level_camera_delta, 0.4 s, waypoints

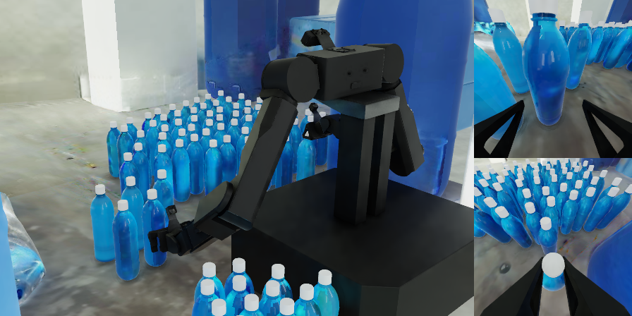R 287 659 2074, -46 53 71, 84 1 54, 29. L -236 817 1535, -52 21 83, 85 -1 53, 96. Camera 954, 0 34 94, 100 0 0

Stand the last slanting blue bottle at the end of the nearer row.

R503462497507500503471 L508473483501500500501
